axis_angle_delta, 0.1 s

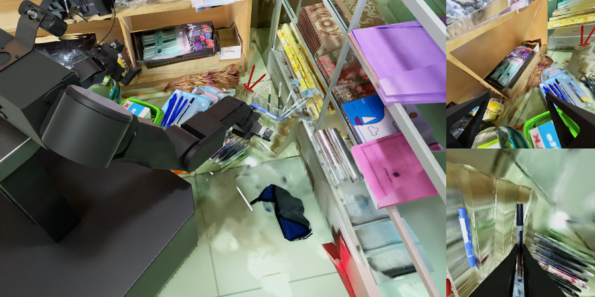R 555 -223 99, 41 -12 -91, -91 -5 -41, 9. L 435 230 291, 92 1 -39, -12 -94 -30, 99. Camera -190 -631 1181, 47 34 -81, 59 -81 0

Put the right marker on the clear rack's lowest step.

right position: 0.0 1.0 -0.6; rotation: 0.66 0.54 -0.53 1.8; gripper: 0.3
